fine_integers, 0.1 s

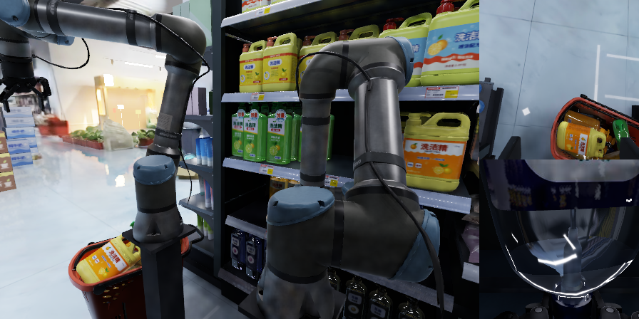R 648 -249 219, 98 -1 21, 1 100 -1, 35. L -184 667 530, 7 36 -93, 99 10 12, 88. Camera -396 -396 538, 77 60 -21, 61 -79 0
64798,-24935,21912,-4,13595,-107,3519,-18412,66718,53037,-19358,-21834,-4778,8758

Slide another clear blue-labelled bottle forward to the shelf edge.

63109,-25375,21712,-249,13678,177,39,-18403,66710,53023,-19340,-21846,-4785,8760
